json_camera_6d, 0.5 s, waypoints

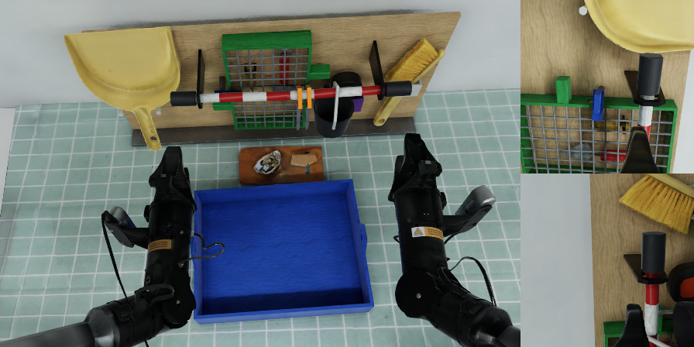R 226 -32 679, 4 -86 51, 3 51 86, 50. L -129 -13 692, -2 -85 53, -4 -53 -85, 51. Camera 858, -4 -45 -89
{"right": {"position": [0.226, -0.032, 0.679], "rotation": [0.999, 0.018, -0.043, 0.028, 0.513, 0.858], "gripper": 0.050}, "left": {"position": [-0.129, -0.013, 0.692], "rotation": [-0.999, 0.036, 0.024, -0.039, -0.530, -0.847], "gripper": 0.051}}

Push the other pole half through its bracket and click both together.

{"right": {"position": [0.228, -0.030, 0.682], "rotation": [0.998, 0.022, -0.054, 0.035, 0.522, 0.852], "gripper": 0.052}, "left": {"position": [-0.131, -0.013, 0.692], "rotation": [-0.999, 0.039, 0.022, -0.040, -0.531, -0.846], "gripper": 0.052}}
